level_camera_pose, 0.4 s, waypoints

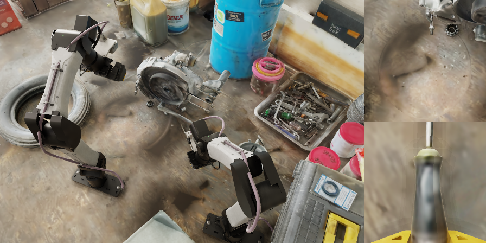R 64 940 502, -12 96 26, 93 2 36, 20. L -263 671 713, 17 88 44, 93 0 -37, 94. Camera 983, 0 80 59, 100 0 0
R516735375488596526593502536020 L434668428517588544593500463094

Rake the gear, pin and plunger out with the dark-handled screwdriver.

R515735377487596526590500544000
